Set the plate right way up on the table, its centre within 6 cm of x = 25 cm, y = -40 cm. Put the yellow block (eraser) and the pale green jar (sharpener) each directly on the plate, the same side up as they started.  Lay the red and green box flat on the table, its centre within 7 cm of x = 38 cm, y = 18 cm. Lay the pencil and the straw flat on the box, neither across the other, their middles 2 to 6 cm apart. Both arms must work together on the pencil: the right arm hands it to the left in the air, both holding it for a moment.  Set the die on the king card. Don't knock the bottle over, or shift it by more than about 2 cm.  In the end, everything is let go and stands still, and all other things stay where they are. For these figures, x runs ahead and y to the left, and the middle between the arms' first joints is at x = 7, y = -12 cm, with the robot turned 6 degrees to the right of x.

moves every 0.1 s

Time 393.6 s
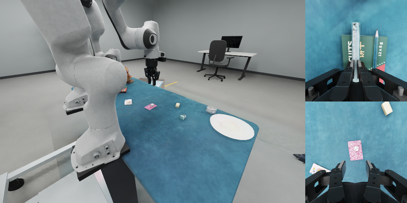C529 R500568432500600500563500422039e452444343 L421605511500600500600500508005e389447463

hold
hold
L500500501500500500518
L500500501500500500518
L500500501500500500518
L500500501500500500506
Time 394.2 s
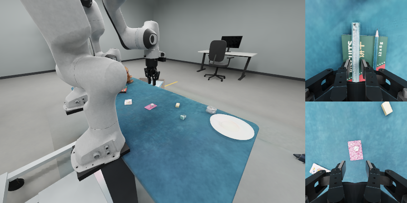C529 R500568432500600500563500422039e452444343 L421605511500600500600500508023e389447463

hold
hold
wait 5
R501511500500502500518 L501489500
R501522500500504500518 L501478500
R502543499500507500515 L501458500500500500540
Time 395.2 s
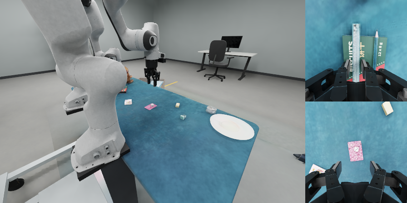C529 R500571432501600501562500422056e453445345 L421603511500600499600500508024e386446460

R502560499500511501500 L502440500500500500540
R502570499499512501500 L504424500501500500540
R503573499498513501500 L505414500501500499540
R503560501498511501500 L505416499501500499535
R504547502499510501500 L505423499501500499522
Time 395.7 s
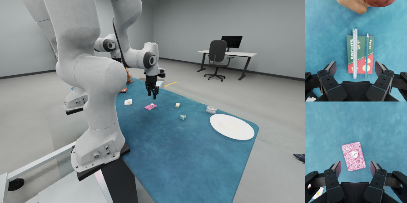C529 R500593431501600500554500416058e461447361 L422579513499600499600501508076e372444437

R504526504500507501500 L504442498501500499509
R504510506500505501500 L504459498
R505499507501504501500 L504479498
R504495507501503500500 L503493498
R503495505 L503500498
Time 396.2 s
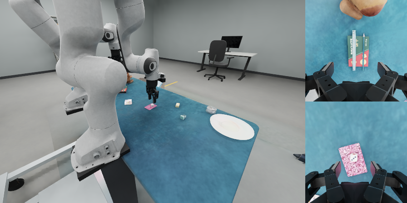C529 R500600431500600500550500414058e464449368 L422562513501600501600499508085e364447422

R503496504 L503502498
R502496503 L503502498
R501497502 L503502499
R499498501 L503502499
R497499500 L503502500
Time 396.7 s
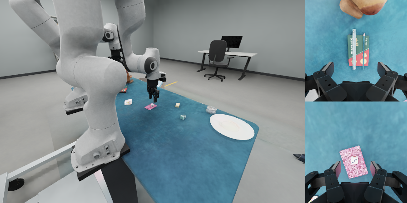C529 R501599432501600501549500413058e464449368 L422562512501600500600499508085e364447423

R497499499 L503501500
R498499499 L502501501
L502501501
L501502501
L501502501
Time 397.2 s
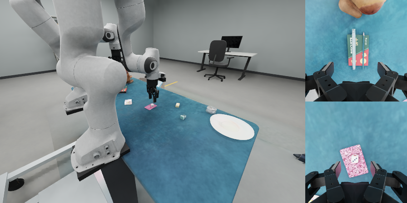C529 R501599432500600500549500413058e464449368 L423563512500600499600500508085e364446423

hold
hold
hold
hold
hold
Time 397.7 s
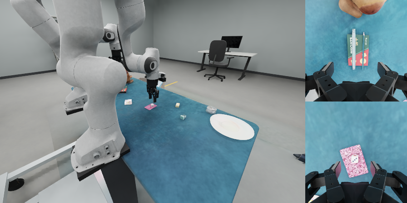C529 R501599432500600500549500413058e464449368 L423563512500600499600500508085e365446424

R500507501
R500516502
R500523503
R501530504
R502533504
R502533504
R503526504
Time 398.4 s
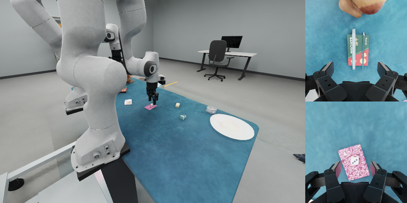C529 R500605432500600500548500412058e466451372 L423563512500600499600500509085e365446424

R504519505
R504514506
R504511506
R503510505
R503511504
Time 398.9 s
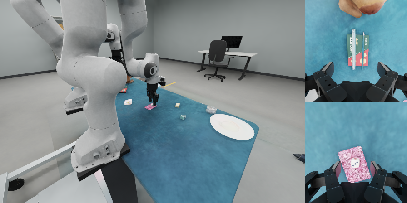C529 R500606432500600500548500412058e468452375 L423563512500600499600500509085e365446424

R502510503500500500460
R502509502500500500460
R501506502500500500460
R501502501500500500461
R500499500500500500477
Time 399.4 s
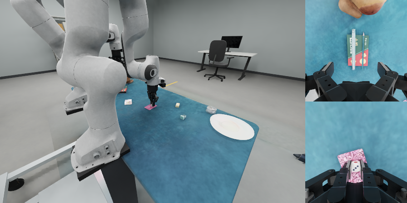C529 R501609433500600500548500412016e469454378 L423563513500600499600500509085e365446424

R500498499500500500484
R500498499500499500484
R500498499500499500484
R500498499
R500498499
R500498499
R500498499
R499485499
R499472499
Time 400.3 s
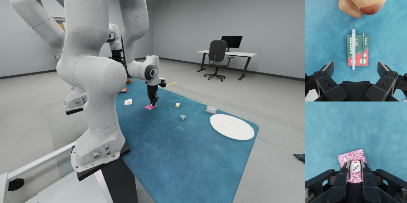C529 R501609433500600500548500413016e468454377 L423563513500600499600500509085e365446424

R481459505
R462448510
R437455516
R419466519
R409481517
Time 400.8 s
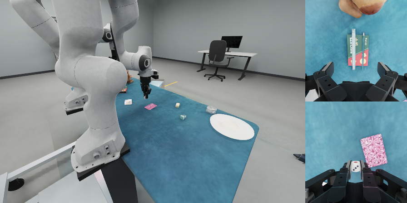C529 R485597442499600501550501413016e461449369 L423563512500600499600500509085e364446424

R407491515
R418500513
R429505512
R453518508499502498490
R472530507499502499490
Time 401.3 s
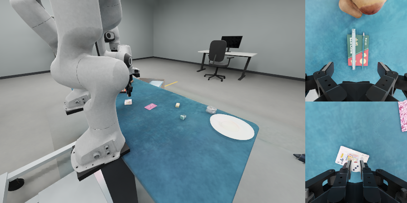C529 R455597447499600501550501414016e454449370 L423563512500600499600500509085e364446424

R489534505
R498533504
R501528504
R502522505499502498490
R503513505500502498490
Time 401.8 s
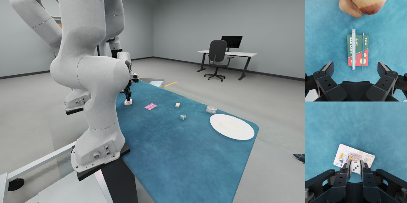C529 R453606447498600500550501413016e455453379 L423563512500600499600500509085e364446424

R502508504500502498490
R501504503
R501502502
R501502502
R501502502
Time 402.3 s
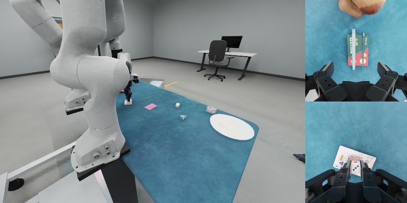C529 R453607448498600500550501413016e456454381 L423563512500600499600500509085e364446424

R500502502
R499502501
R499502501
hold
hold
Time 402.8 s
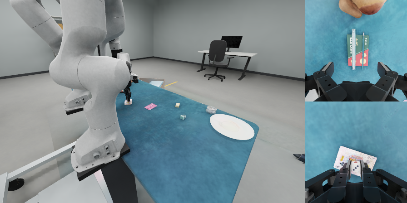C529 R453608448500600500548500413016e455454381 L423563512500600499600500509085e364446424

hold
hold
hold
hold
R500500500500500500532
R500500500500500500532
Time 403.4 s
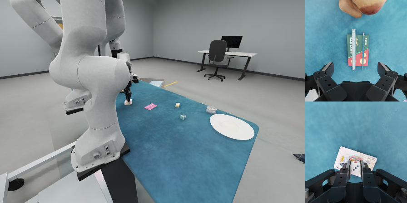C529 R453608448500600500548500413022e455454381 L423563512500600499600500509085e364446424

R500500500500500500532
R500500500500500500520
R500500500500500500506
R500500500
R500500500
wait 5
R500487500
R500474500
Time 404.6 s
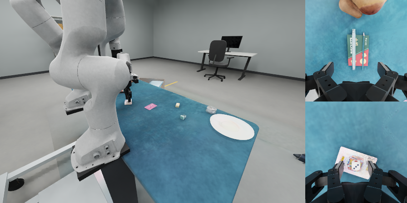C529 R453607449500600500548500413048e456454381 L423563512500600500600500508085e364446424

R519461496500498500518
R538450490500495500518
R563457484500489500515
R579469478500484500500
R587484473499482501500
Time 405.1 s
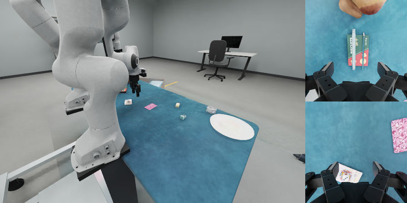C529 R472597449501600501557500418065e458450372 L423563512500600500600500508085e364446424

R587495471498481502500
R584500473498480502500
R581502477499479502500
R580503483499479502500
R581506486499479503500
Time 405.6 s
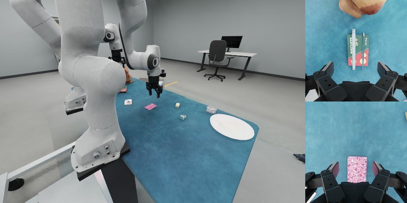C529 R507596439503600501576499435065e467451370 L423563512500600500600500508085e364446424

R582507488498479503500
R583509489498479503500
R580509491499480504500
R575508492499481504500
R559507496500484504500
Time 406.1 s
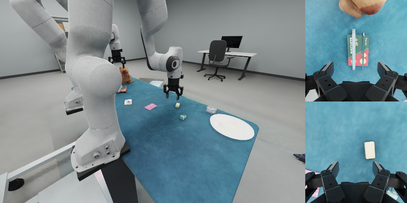C529 R537598434503600500589497454065e479455373 L423563512500600500600500508085e364446424

R543505499500487504500
R521503503500492504500
R505500505501495504500
R496498506501496503500
R493496505501497503500
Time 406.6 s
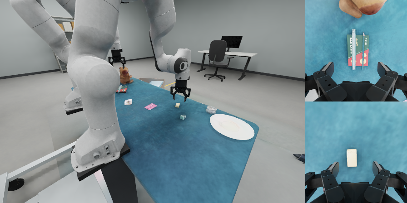C529 R550600433502600499592497462065e485459375 L423563512500600500600500508085e364446424

R493496504501498503500
R494496504501498503500
R495496503501498503500
R497496502
R498496500
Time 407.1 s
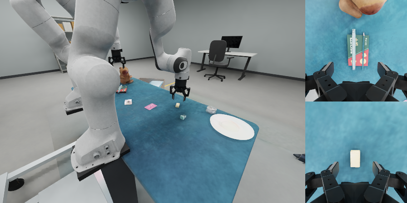C529 R548600434500600500593500464065e485459375 L423563512500600500600500508085e364446424

R499497499
R499497498
R499498498
R499497498
R499497498
R499498498
R499498498
R499499498
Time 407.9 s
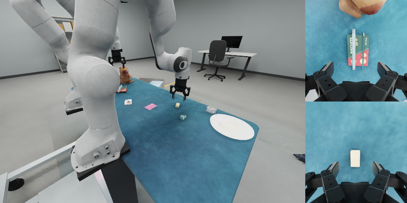C529 R548599434500600500593500464065e485459375 L423563512500600500600500508085e364446424

R498500498
R498501498
R498501499
hold
hold
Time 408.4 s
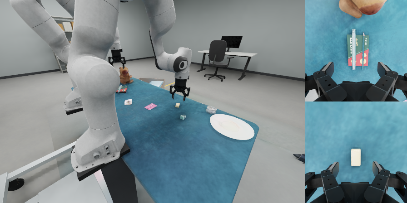C529 R548599433499600500593501464065e485459375 L423563512500600500600500508085e364446424

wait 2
R501509502
R501518503
R502525504
R503531506
R504533506
R505532506
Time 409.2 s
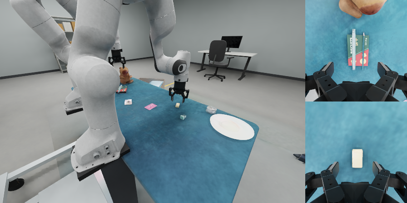C529 R547604433499600500593501464065e487460376 L423563512500600500600500508085e364446424

R506525507
R507518507
R507512508
R508509508
R508509508
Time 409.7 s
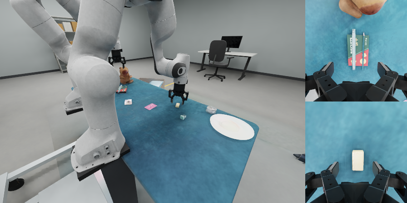C529 R547607433499600500593501464065e488462378 L423563512500600500600500508085e364446424

R507509507
R505509505500500499460
R503506503500500499460
R501503501499500499460
R500499500499500500460
